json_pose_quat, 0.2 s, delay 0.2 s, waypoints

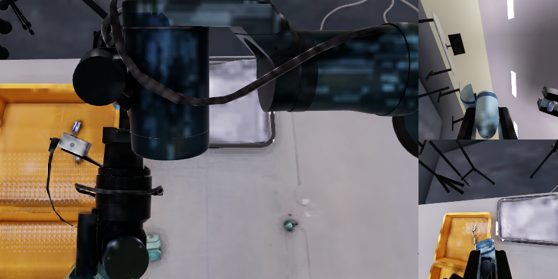R 442 88 431, 62 26 -74, 6 -95 -29, 16. L 424 124 320, 95 -4 32, -32 -16 93, 23. Camera 131 -6 860, 39 -1 -92, -1 -100 0
{"right": {"position": [0.442, 0.088, 0.431], "rotation": [0.149, -0.933, 0.022, -0.328], "gripper": 0.016}, "left": {"position": [0.424, 0.124, 0.320], "rotation": [0.537, 0.455, 0.366, 0.610], "gripper": 0.023}}

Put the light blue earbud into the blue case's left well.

{"right": {"position": [0.442, 0.089, 0.431], "rotation": [0.149, -0.933, 0.021, -0.328], "gripper": 0.008}, "left": {"position": [0.425, 0.127, 0.332], "rotation": [0.467, 0.466, 0.287, 0.695], "gripper": 0.000}}
